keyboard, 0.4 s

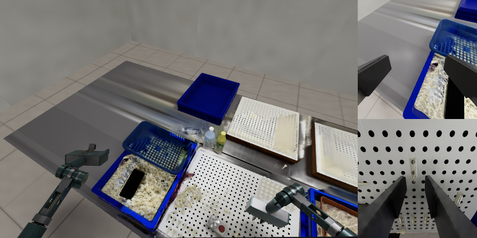R 384 927 220, 2 100 1, 89 -1 -46, 27. L -410 753 488, -1 68 74, 100 3 -2, 80. Base. Camera 982, 0 72 69, 100 0 0

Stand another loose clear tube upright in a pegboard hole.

R> d3 f5 w6 k8 j4 x1
